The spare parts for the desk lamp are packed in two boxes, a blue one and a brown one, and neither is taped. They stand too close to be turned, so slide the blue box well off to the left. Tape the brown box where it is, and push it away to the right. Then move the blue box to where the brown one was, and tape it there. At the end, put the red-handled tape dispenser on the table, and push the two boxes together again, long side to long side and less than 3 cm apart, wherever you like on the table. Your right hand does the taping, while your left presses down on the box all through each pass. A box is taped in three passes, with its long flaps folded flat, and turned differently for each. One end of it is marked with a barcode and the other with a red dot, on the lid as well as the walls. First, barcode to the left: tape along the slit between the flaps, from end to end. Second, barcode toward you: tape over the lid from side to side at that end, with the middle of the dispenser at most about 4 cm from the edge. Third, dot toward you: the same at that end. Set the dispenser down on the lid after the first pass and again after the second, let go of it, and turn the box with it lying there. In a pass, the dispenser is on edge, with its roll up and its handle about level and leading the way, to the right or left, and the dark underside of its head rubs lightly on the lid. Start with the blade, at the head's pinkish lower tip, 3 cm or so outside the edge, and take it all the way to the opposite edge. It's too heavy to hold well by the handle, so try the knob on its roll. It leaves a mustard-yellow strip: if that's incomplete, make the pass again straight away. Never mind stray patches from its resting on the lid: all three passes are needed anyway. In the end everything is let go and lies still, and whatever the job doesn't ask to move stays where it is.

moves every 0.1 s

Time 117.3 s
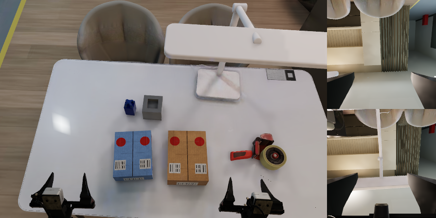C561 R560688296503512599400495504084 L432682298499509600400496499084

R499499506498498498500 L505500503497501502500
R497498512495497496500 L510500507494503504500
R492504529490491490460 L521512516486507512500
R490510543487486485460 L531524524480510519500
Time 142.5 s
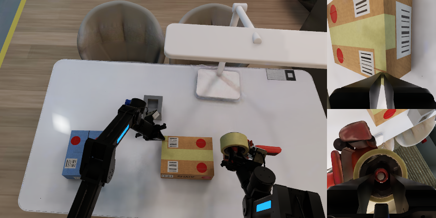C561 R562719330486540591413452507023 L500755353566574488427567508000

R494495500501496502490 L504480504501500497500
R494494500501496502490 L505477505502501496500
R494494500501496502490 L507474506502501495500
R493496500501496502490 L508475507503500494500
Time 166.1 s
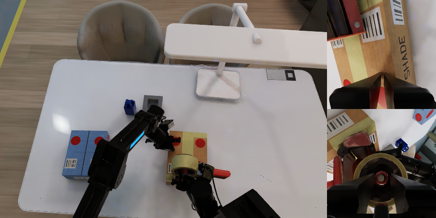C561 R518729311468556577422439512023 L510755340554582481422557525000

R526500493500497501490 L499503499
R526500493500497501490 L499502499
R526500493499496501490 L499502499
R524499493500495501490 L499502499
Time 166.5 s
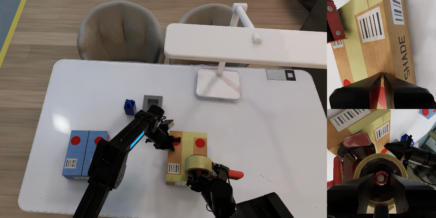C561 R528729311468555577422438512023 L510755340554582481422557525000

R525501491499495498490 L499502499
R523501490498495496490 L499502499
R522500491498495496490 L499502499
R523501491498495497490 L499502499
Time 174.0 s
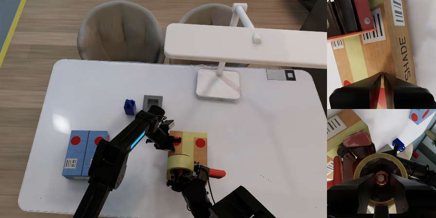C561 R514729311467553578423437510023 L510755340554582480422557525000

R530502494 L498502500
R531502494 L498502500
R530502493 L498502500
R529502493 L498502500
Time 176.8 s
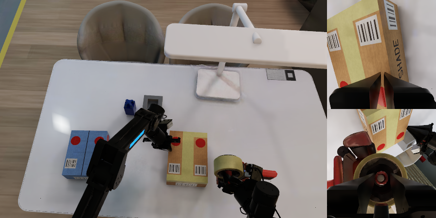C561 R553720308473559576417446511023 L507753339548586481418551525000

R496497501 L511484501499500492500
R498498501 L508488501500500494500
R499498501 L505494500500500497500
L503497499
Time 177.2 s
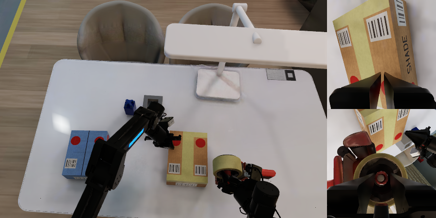C561 R553719308471558576417445510023 L509749340552583481421555525000

hold
hold
hold
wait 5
R498492503498501502490 L499496494500497499500
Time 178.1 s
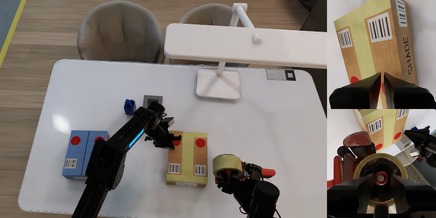C561 R553718308471558576417445510023 L509749339553583481421556524000

R495484506496501504490 L498492488500494498500
R487478515488504512490 L498495472501483493500
R480478522479506519490 L497502458502474489500
R474486528471510524490 L498509452503467487500
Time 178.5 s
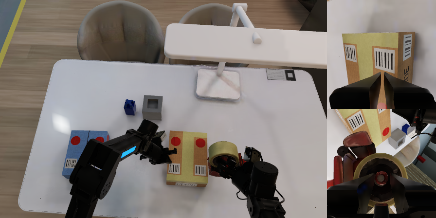C561 R547708317464562569427435521023 L507750322561579492421561504000

R471495531466512526490 L499511454505464486500
R468504532463514525490 L499510458505464486500
R467507532462515524490 L498507462505464487500
R465509531461516521490 L500501478505474490500
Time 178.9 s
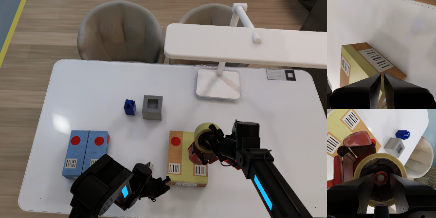C561 R535706335453575548453433558023 L506755301568570520434571476000

R465511530460516520490 L500498490504483493500
R468520524458517517490 L499497502504490496500
R471528518456517515490 L498499503503495499500
R477539510454518511490 L498500504502497500500
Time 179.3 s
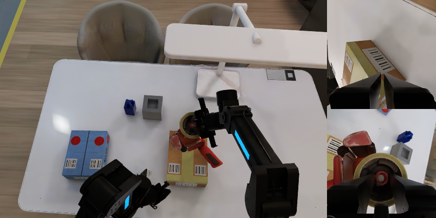C561 R523712351446581524477458588023 L506755299569566529440575472000

R479545504453518509490 L498500503
R484546495461514506490 L498501502
R488545488468510505490 L497501502
R493533483478506503490 L498501501
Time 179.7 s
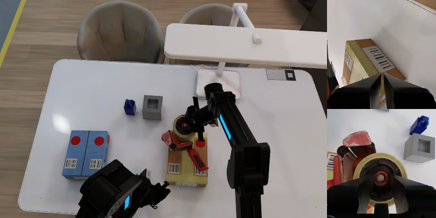C561 R518729357444583506492488599023 L506755299569566530440575471000

R496524482485504503490
R497511482489502502490
R497508482489501502490
R497506480488501502490
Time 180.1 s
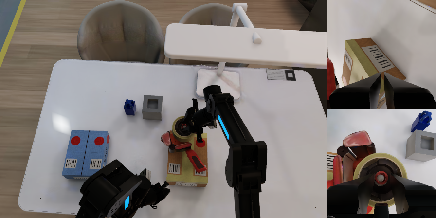C561 R517732357444583505494489599023 L506755300568566531440575471000

R497506479488501502490
R497504480489501502490
R497504480488501502490
R498507482490501502490
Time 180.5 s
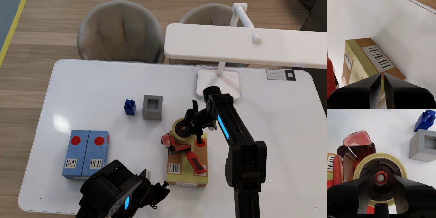C561 R517733355443582502494494600023 L506755300568566531440575471000

R498509487493501501490
R499515492496501500490
R500519495497500500490
R500519495497500500490
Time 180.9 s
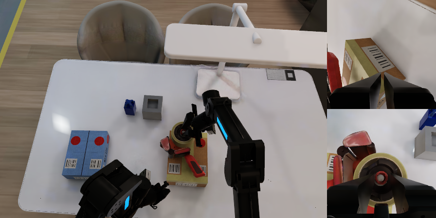C561 R517738353443582500495497600023 L506755300568566531440575471000

R500514494497500500490
R501507495
R501503496
R501503495497500500524
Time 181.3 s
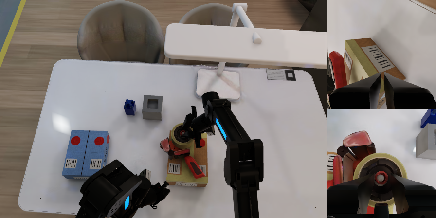C561 R516740353442582500495496600025 L506755300568566531440575471000

R501502494497500500524
R502503495497500499519
R507509494497500495500
R507509495498500495500
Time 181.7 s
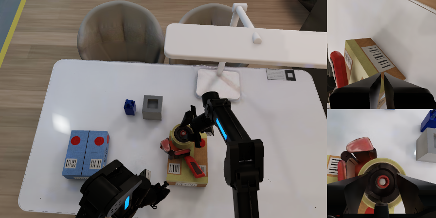C561 R515738353440580499495497600046 L506755300568566531440575471000

R506507497498500496500
R503504498
R502489499
R501475499
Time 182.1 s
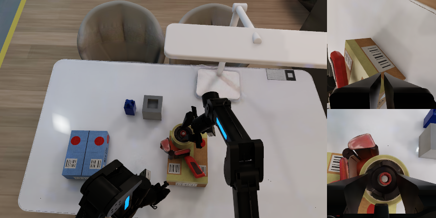C561 R517738352443582497495500600046 L506755300568566531440575471000

R500478500
R500487501
R500497500
hold
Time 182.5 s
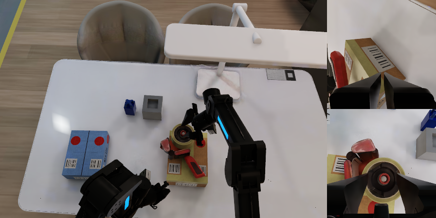C561 R517733352443582497495499600046 L506755300568566531440575471000

hold
hold
hold
R503495501503497500500
R507490501506494500500
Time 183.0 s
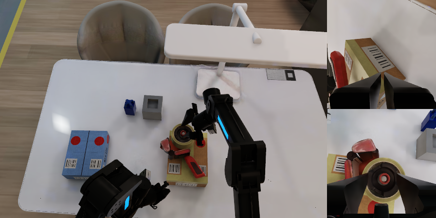C561 R517733352443582497492498600046 L506755300568566531440575471000

R517490504516482500460
R523493505525471500460
R530501507532462499469
R531504508536458499488
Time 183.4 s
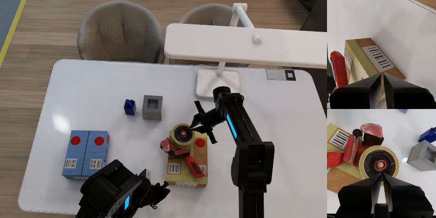C561 R526731354443582502459469586000 L506755300568566531440575471000

R530508510537455498500
R527512511538455497500
R525515513538454496500
R523516517538454496500
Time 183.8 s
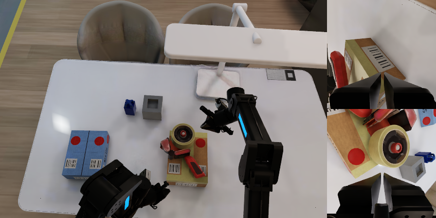C561 R537736359443582507423444531000 L506755300568566531440575471000

R522517519538455495500
R520518518537455495500
R517517519537455494500
R513517517537455493500
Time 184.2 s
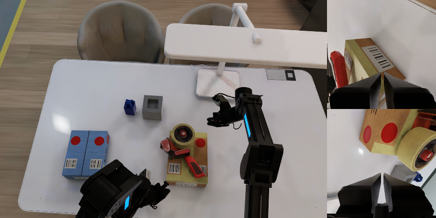C561 R546743366443581513422452461000 L506755300568566531440575471000

R504516518537455492500
R495516519538455492500
R485518516533460493500
R477518515529466493500
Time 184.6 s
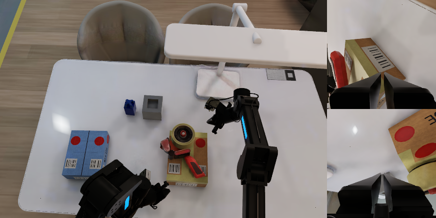C561 R545750371443581517452485413000 L506755300568566531440575471000

R477515510519479497500
R482513506510489499500
R492508503504496501500
R497504502
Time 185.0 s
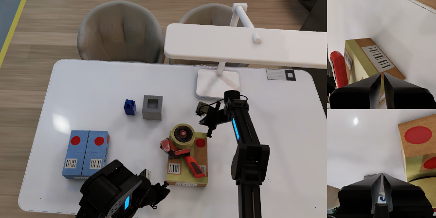C561 R538754373443580518466497406000 L506755300568566531440575471000

R500501502
R499500502
hold
hold
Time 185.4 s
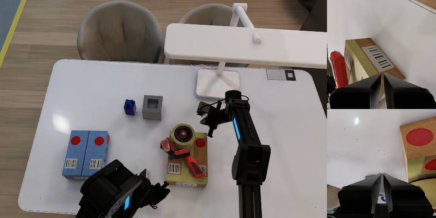C561 R539754373443580519465498406000 L506755300568566531440575471000

hold
R498499500
hold
hold
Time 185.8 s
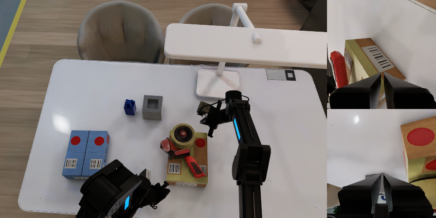C561 R539754373442579520465498406000 L506755300568566531440575471000

hold
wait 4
R495506500 L506506505
R489513500 L512512510
R485517500 L514515511
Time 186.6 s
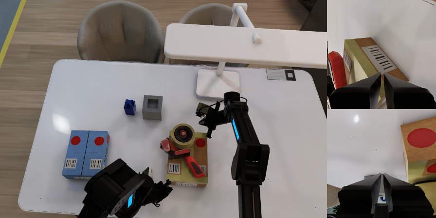C561 R537757373441579520466498406000 L509757302569566531441575472000

R484519499 L513516510
R490513493 L508510511
R497506488 L503505512
R509498486 L492502514
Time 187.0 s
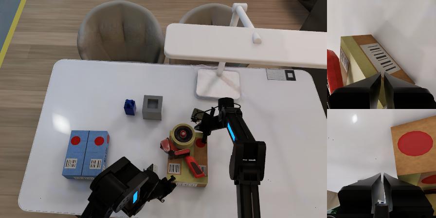C561 R533761369441578519467497406000 L512760307568566532441575472000

R517497484 L483502514
R522499477 L478502517
R527502471 L476500522
R528506464497501497500 L475499532
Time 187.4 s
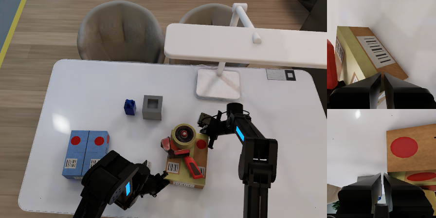C561 R540758363439576523466501406000 L504762310570567527441574470000

R526509458496500497500 L475498539504498501500
R523511453495500497500 L479497546505498501500
R520513448493500497500 L484496549505499501500
R515514443492500497500 L491495551505499501500
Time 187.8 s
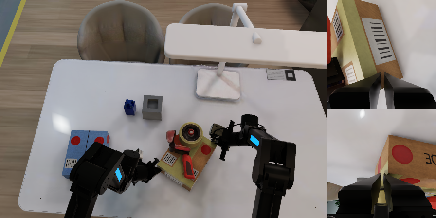C561 R551757350441576526465505407000 L496763324568568528440573467000

R506512441492499498500 L497495551505500500500
R495510441493498499500 L505494549505501499500
R488507442493498501500 L512492545504503498500
R480503447495498502500 L521493538503504497500
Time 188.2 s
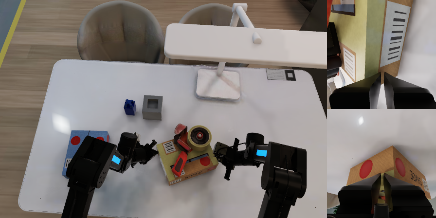C561 R553761330445580523464501407000 L494763343565569533439573468000

R477499455497498503500 L527494532501504497500
R472496463499498504500 L532495524500505497500
R469496468500498504500 L534496518499505497500
R468495475501498504500 L536498511498505496500
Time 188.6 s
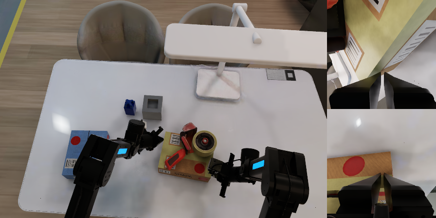C561 R546761315444581520465499406000 L500762357564568536439573470000

R469495480501499504500 L537499505497505496500
R472494486501499504500 L534500500497505496500
R475494491502500503500 L532501496496506497500
R483493498502500503500 L524502491496506497500
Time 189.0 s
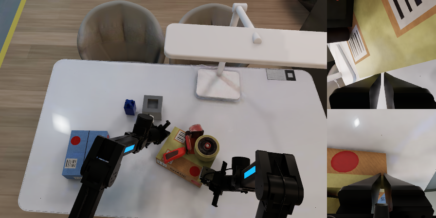C561 R539761308444581518465497406000 L507761363564567537440574471000

R490493503502499503500 L518502486496506497500
R498494502502499503500 L509503490496506497500
R502494498503499503500 L502503496496506497500
R512490499503499504500 L493500493498508498500
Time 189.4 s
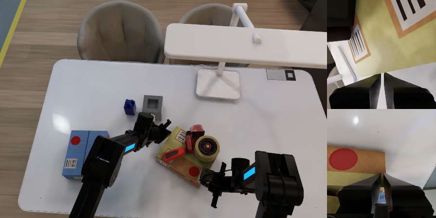C561 R538760307442579519466497406000 L508761363567567534440575471000

R522488500502499503500 L485496490502508499500
R541489513503497506500 L467494484515517501500
R552490522503495510500 L454489484528525501500
R552492534503494513500 L450489476539531502500
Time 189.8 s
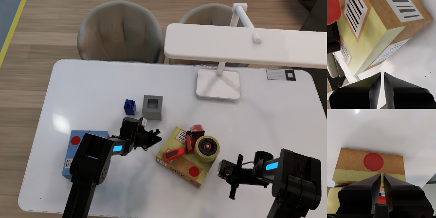C561 R557757317435572523467501406000 L494761355572562530435576498000

R541493540502492515500 L455491467545534503500
R526492550502492516500 L467491456549536503500
R517492554501492516500 L472489451551535502500
R493494548501493515500 L482489450553533502500
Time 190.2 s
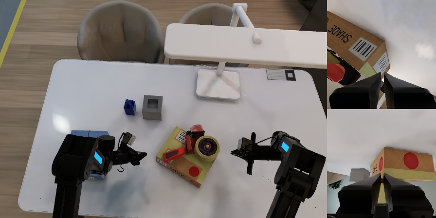C561 R569756338423560522474502403000 L481760338580552529441560555000

R474497538499495514500 L491489451554531502500
R468501522498496510500 L511491460549527502500
R474503508497498506500 L524494468542522501500
R487502500497500503500 L526497483527514500500
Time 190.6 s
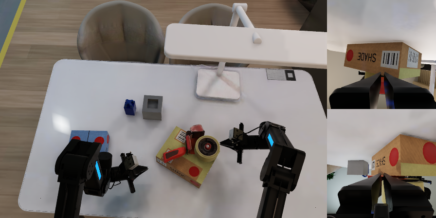C561 R558756349415550517481501402000 L484759322588538528467508594000

R498501499 L521498495514507499500
L510499502505502499500
L503500501
hold
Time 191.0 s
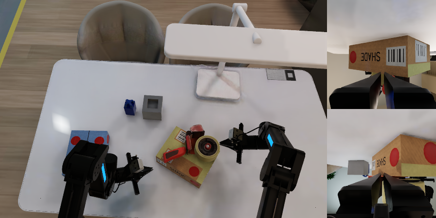C561 R558756349415550517480500402000 L488758322589536528471499596000

hold
hold
R493505499 L508503504
R486509499 L517505509
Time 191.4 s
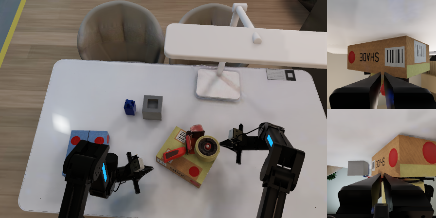C561 R557757348415549517479498402000 L490759323589535528471499596000

R484512501 L524506510
R481510503 L524507510
R486504500 L516506510
R492500495 L510503510
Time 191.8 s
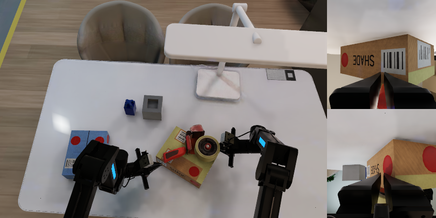C561 R551762347414549516480497402000 L497761327590535527471499596000

R498496490 L503502513
R500496483 L500502516
R500498474 L497502519
R500500470 L496501526
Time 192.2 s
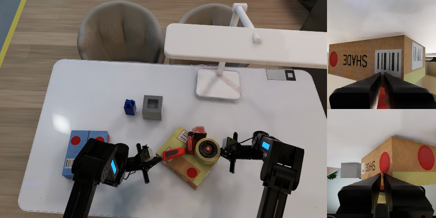C561 R551760340415548519478499403000 L497761334590535526472502596000

R496501466 L499501530
R492502462 L503501532
R487502462 L508502530
R484503462499498498500 L512502527
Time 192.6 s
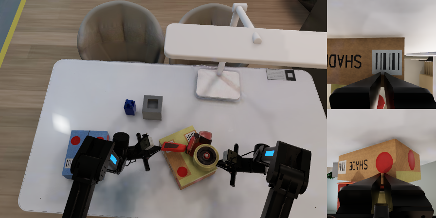C561 R549760326414548519477499403000 L498761347589535528470501595000

R481502467 L515502522
R480502471 L518502518
R481501478 L519502512
R482501482 L518502508
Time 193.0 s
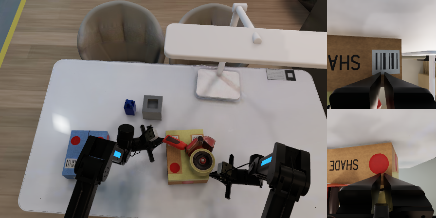C561 R544760316415549519478499402000 L501761356589535530469499595000

R488500491 L513502501
R494500497 L508502496
R501499499 L504502493498503500500
R504499499 L500502494498503500500
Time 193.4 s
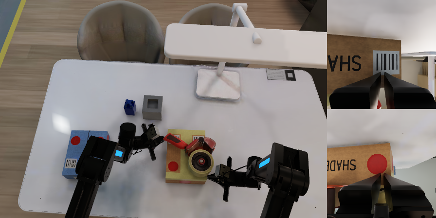C561 R542760314415549518479498402000 L502762357588536529469500595000

R515495497 L493499492496502500500
R524492494 L486494491495501500500
R540483492498494491500 L479489492482494505500
R549475492496488483500 L477485492471489509500
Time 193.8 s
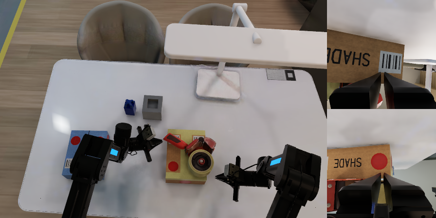C561 R553756314417554515482498402000 L497759353586544526465513593000

R537466498495480469540 L479486489461485513500
R519465499493474459540 L478490485455483515500
R495463505496471452535 L477492482451482518500
R484462508498473449516 L476491481451481519500
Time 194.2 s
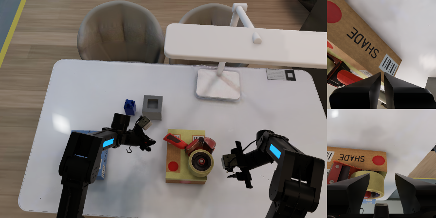C561 R558742316454589492514499401043 L489754349571569512441549565000

R477463510504477447505 L476490480454482520500
R475464512510479447500 L477490478455484520500
R471469513517482449500 L480492480467489515500
R468474515522483451500 L482494478477493510500
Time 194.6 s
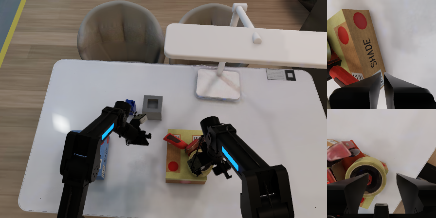C561 R544730319519598503543495410045 L482749343556582487422557527000

R474489514522487461500 L490497487489496505500
R480501513520491471500 L496498495496499502500
R494511510512497484500 L499499498
R500511508507500493500 L500498499
